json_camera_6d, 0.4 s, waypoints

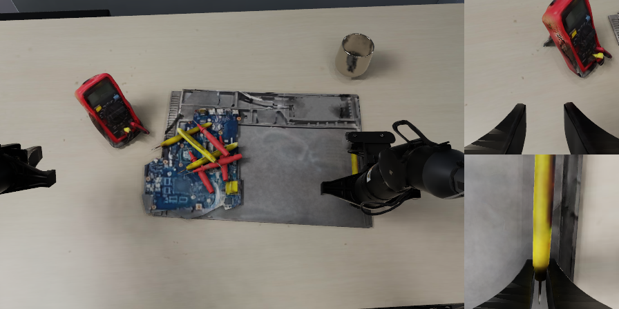R 235 81 740, 0 30 95, 100 6 -2, 8. L -327 -3 621, 11 -33 94, 99 13 -7, 29. Camera 715, 0 -46 -89
{"right": {"position": [0.235, 0.081, 0.740], "rotation": [0.067, -0.951, 0.301, 0.998, 0.063, -0.024], "gripper": 0.008}, "left": {"position": [-0.327, -0.003, 0.621], "rotation": [0.098, -0.935, -0.340, 0.989, 0.129, -0.070], "gripper": 0.029}}

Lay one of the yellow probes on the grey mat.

{"right": {"position": [0.236, 0.085, 0.744], "rotation": [0.065, -0.947, 0.315, 0.998, 0.058, -0.032], "gripper": 0.020}, "left": {"position": [-0.327, -0.003, 0.621], "rotation": [0.097, -0.935, -0.340, 0.989, 0.128, -0.070], "gripper": 0.029}}
